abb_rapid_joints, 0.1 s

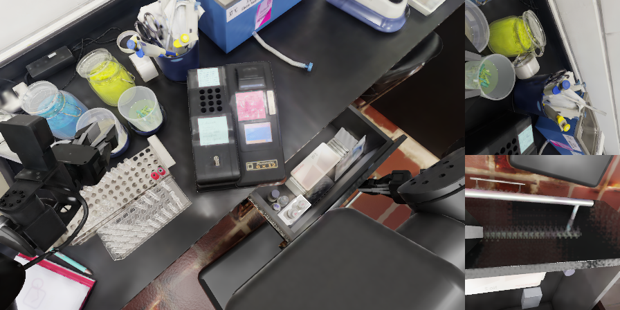R joints -12 -109 104 -119 27 -8 -42, 50 -383 -73, 52 47 -71, 78 7 62, 0. L joints -37 48 -15 -128 82 69 15, 483 120 204, 64 -58 -50, -67 -74 0, 31. Camera 160 26 674, 26 -19 -95, -58 -81 0
T_ROB_R: MoveAbsJ [-12.1,-109.1,104.4,-119.0,26.6,-8.5,-42.4], vmax, fine, tool0;
T_ROB_R: g_MoveTo 0.0;
T_ROB_L: MoveAbsJ [-37.0,47.9,-14.6,-127.8,82.3,69.3,15.2], vmax, fine, tool0;
T_ROB_L: g_MoveTo 31.1;

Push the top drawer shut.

T_ROB_R: MoveAbsJ [-14.0,-109.1,100.3,-119.5,23.9,-10.1,-38.7], vmax, fine, tool0;
T_ROB_L: g_MoveTo 31.7;
